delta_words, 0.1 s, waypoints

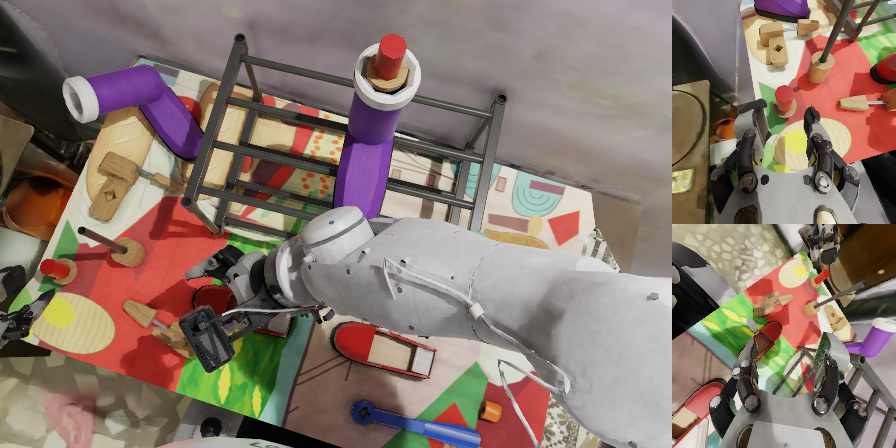R -169 749 70, -75 66 -11, -44 -37 81, 82. L -482 881 100, 46 50 74, 85 0 -53, 47. Camera 960, 0 98 22, 100 0 0

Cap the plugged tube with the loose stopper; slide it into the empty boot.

R right 0 tipaway 0 close 1 L left 1 down 1 away 1 tipaway 0 open 1
